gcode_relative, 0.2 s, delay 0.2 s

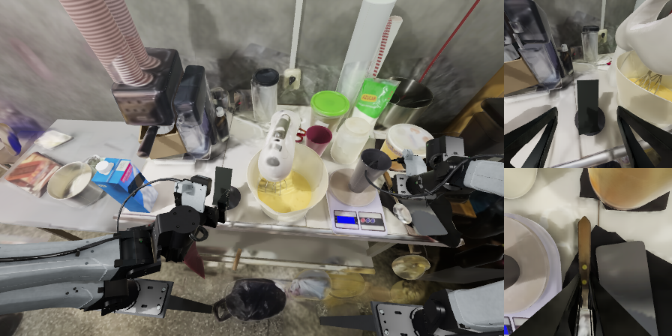R 343 -386 33, 35 7 -94, 2 -100 -7, 14. L 248 164 144, 94 -18 -30, -19 -98 -2, 85. Camera -19 9 626, 58 9 -81, 9 -100 -4

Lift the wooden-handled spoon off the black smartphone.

T1 G91 G1 X0.4 Y0.1 Z0.6 A0.0 B0.0 C0.0 S8.2
T2 G91 G1 X0.0 Y0.0 Z0.0 A0.0 B0.0 C0.0 S85.2
